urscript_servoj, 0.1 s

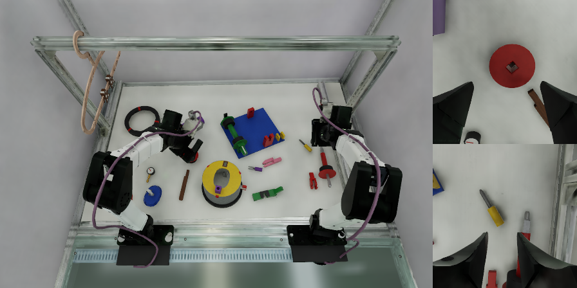R joints -11 84 51 -18 -6 -9, 355 -363 97, 63 -1 -78, -1 -100 1, 38. L joints -18 92 57 -25 12 21, 331 169 70, 38 -35 -86, -68 -73 -1, 85. Camera -167 16 969, 51 3 -86, -1 -100 -4
servoj([-0.1971, 1.4714, 0.8870, -0.3102, -0.1056, -0.1549]) # right
rq_move(148) # right
servoj([-0.3222, 1.6010, 0.9863, -0.4364, 0.2045, 0.3615]) # left
rq_move(15) # left

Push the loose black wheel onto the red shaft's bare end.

servoj([-0.3578, 1.3514, 0.7959, -0.4425, -0.1940, -0.2097]) # right
servoj([-0.3278, 1.6063, 0.9726, -0.4361, 0.2145, 0.3689]) # left
rq_move(12) # left
